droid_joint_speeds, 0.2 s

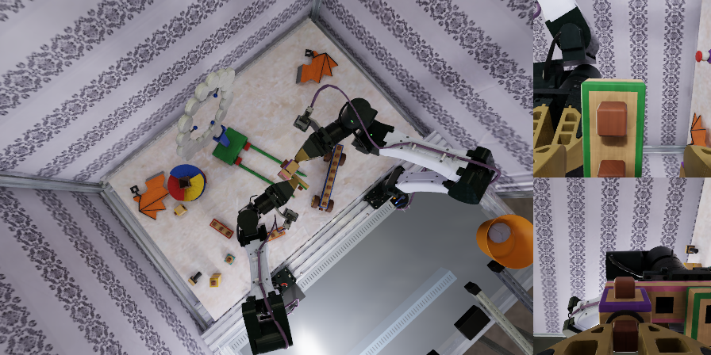R joints 17 80 54 23 -67 82, 299 -46 309, 9 100 -4, 7 -4 -100, 13. L joints -25 93 40 59 67 88, 258 0 234, -8 -100 3, 5 -4 -100, 65. Camera 259 98 950, 9 -6 -99, -65 -76 -1

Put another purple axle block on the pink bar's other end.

[0.00, 0.00, 0.00, 0.00, 0.00, 0.00, 0.99, 0.00, 0.00, 0.00, 0.00, 0.00, 0.00, 0.32]
